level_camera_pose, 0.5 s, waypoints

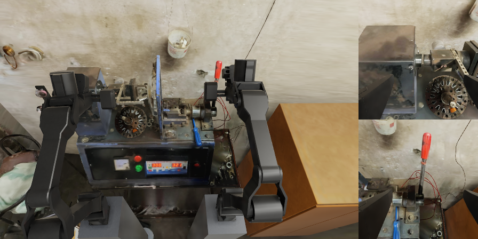R 188 577 540, -2 63 78, 100 -1 3, 86. L -284 579 505, 0 56 83, 100 -1 1, 83. Camera 871, 2 82 57, 100 -3 0
R547644385498563578600499503086 L429645376500556583600499501083

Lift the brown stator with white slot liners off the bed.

L438672366517530594598499482068
